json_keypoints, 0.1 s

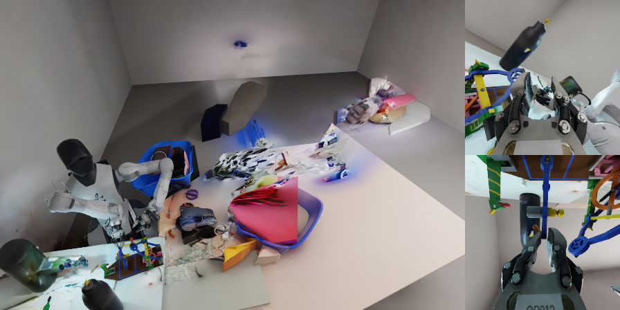R 442 27 223, 81 -15 -57, 18 98 0, 10. L 439 157 331, 64 -75 17, -57 -31 76, 35. Camera 1532 217 1658, -66 42 -62, 53 85 0
{"right": {"points": [345.7, 45.4, 291.6, 439.6, 12.7, 222.7, 445.1, 42.2, 222.8]}, "left": {"points": [362.2, 247.0, 310.5, 423.6, 148.7, 351.9, 454.7, 165.8, 309.9]}}

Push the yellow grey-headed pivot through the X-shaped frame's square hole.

{"right": {"points": [349.2, 45.3, 289.6, 443.7, 17.8, 220.2, 447.4, 37.4, 220.3]}, "left": {"points": [362.2, 247.0, 310.5, 423.3, 148.4, 352.1, 454.9, 165.9, 309.4]}}
